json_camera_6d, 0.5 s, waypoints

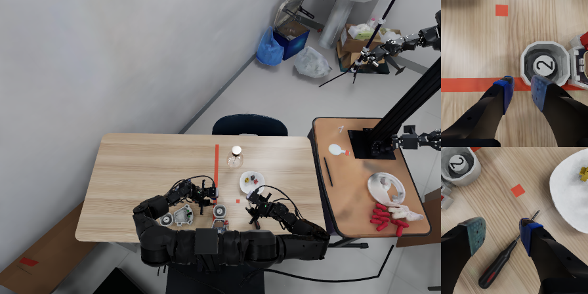R 132 271 1216, -51 5 86, 60 -69 40, 32. L -27 263 1260, 64 40 65, -3 87 -50, 17. Camera 1291, 1 -49 -87
{"right": {"position": [0.132, 0.271, 1.216], "rotation": [-0.613, -0.719, -0.328, 0.600, -0.693, 0.399], "gripper": 0.032}, "left": {"position": [-0.027, 0.263, 1.260], "rotation": [0.765, -0.304, -0.568, -0.028, 0.865, -0.501], "gripper": 0.017}}

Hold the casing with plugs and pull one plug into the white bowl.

{"right": {"position": [0.133, 0.273, 1.216], "rotation": [-0.612, -0.722, -0.323, 0.602, -0.690, 0.402], "gripper": 0.032}, "left": {"position": [-0.005, 0.269, 1.268], "rotation": [0.762, -0.295, -0.576, -0.041, 0.866, -0.498], "gripper": 0.017}}
